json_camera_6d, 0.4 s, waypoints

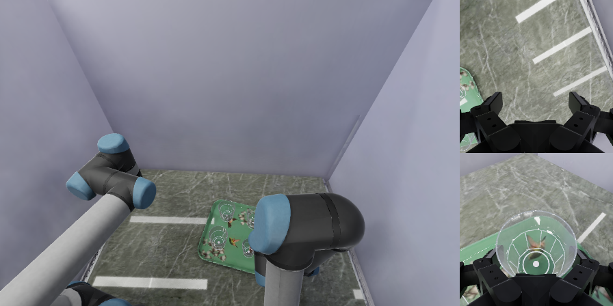R 252 338 962, 53 12 84, 69 51 -51, 85. L -349 175 814, -1 71 71, -86 -37 36, 85. Camera 980, 1 -71 -71
{"right": {"position": [0.252, 0.338, 0.962], "rotation": [0.489, -0.852, -0.187, 0.693, 0.510, -0.510], "gripper": 0.085}, "left": {"position": [-0.349, 0.175, 0.814], "rotation": [-0.518, 0.600, -0.610, -0.856, -0.372, 0.360], "gripper": 0.085}}

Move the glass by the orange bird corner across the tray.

{"right": {"position": [0.227, 0.273, 0.861], "rotation": [0.489, -0.852, -0.184, 0.693, 0.508, -0.512], "gripper": 0.085}, "left": {"position": [-0.349, 0.175, 0.814], "rotation": [-0.517, 0.600, -0.610, -0.856, -0.372, 0.360], "gripper": 0.085}}
